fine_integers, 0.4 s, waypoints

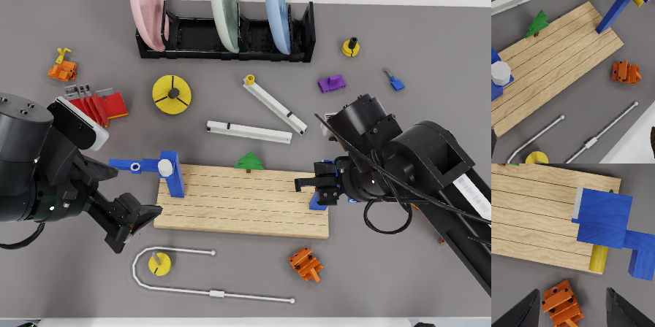R 249 -160 220, 27 11 -96, 12 -99 -8, 37. L 195 128 329, 31 -57 -76, -66 -71 26, 86. Camera -5 9 853, 42 -4 -91, 0 -100 4
24925,-16010,21987,-30092,-1563,-4242,3702,19453,12787,32922,24371,-8315,7005,8580

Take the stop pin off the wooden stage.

25719,-17253,19553,-31154,827,-4101,3032,19436,12774,32918,24362,-8312,7005,8580
